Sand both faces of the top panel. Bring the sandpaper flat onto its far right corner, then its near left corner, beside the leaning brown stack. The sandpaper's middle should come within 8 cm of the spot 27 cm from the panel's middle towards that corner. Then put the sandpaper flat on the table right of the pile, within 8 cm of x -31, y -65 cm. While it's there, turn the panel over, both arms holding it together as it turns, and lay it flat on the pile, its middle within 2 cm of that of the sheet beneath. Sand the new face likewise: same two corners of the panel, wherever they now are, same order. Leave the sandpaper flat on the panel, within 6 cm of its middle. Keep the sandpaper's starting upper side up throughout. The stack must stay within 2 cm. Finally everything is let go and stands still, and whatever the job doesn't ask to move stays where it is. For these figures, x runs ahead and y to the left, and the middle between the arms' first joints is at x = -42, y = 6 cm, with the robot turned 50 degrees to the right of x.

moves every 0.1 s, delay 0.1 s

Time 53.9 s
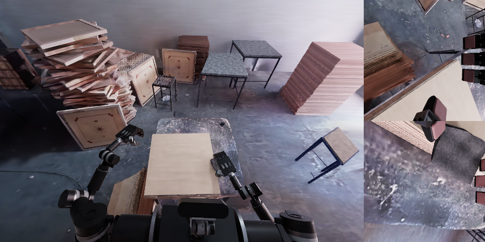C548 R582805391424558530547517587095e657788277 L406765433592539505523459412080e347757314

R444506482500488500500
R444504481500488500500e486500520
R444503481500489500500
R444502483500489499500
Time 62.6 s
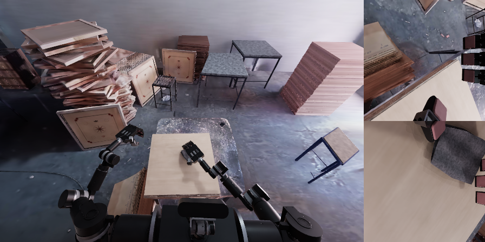C548 R519809418419558509523517596095e618775318 L406765433592539505523459412080e347757314

R473504476500495500500
R481504482500496500500e495500499
R488505488500497500500
R494503495
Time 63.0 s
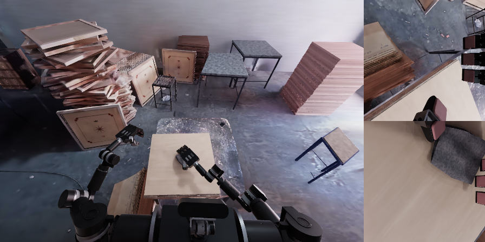C548 R509811409419558503516518597095e614775316 L406765433592539505523459412080e347757314

R497502498
R499498500500500500513
R500495500500500500513
R503486497500500500514
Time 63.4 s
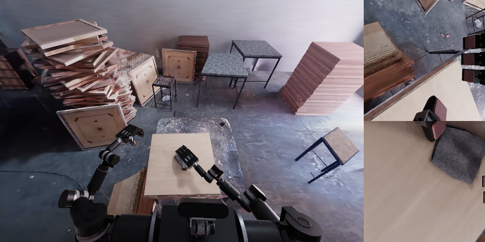C548 R508811408419558503516518597106e614775316 L406765433592539505523459412080e347757314

R505479494500500500509
R512471487
R518466481
R520467479
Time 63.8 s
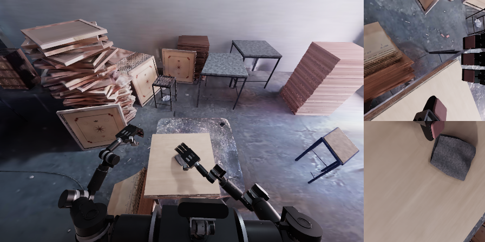C548 R511801403419558502516518597117e620775317 L406765433592539505523459412080e347757314

R521470478
R516479484
R509487490
R504494495
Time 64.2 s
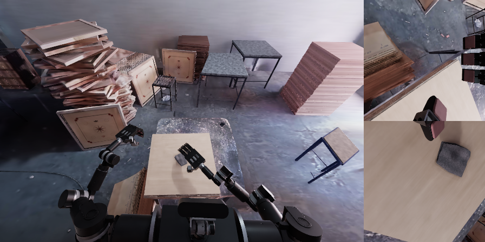C548 R518790395419558502516518597117e628776317 L406765433592539505523459412080e347757314

R501498499
hold
hold
hold
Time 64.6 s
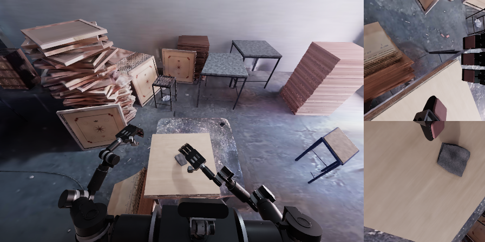C548 R519789394419558502516518597117e629776317 L406765433592539505523459412080e347757314

hold
hold
hold
hold
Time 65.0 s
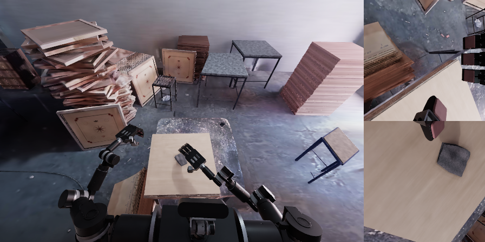C548 R519789394419558502516518597117e629776317 L406765433592539505523459412080e347757314

hold
hold
hold
hold
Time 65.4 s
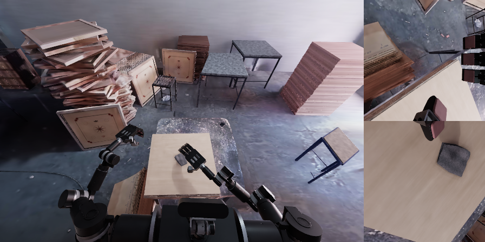C548 R519789394419558502516518597117e629776317 L406765433592539505523459412080e347757314

hold
hold
hold
hold
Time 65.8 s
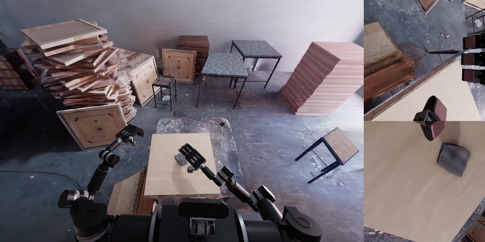C548 R519789394419558502516518597117e629776317 L406765433592539505523459412080e347757314

done
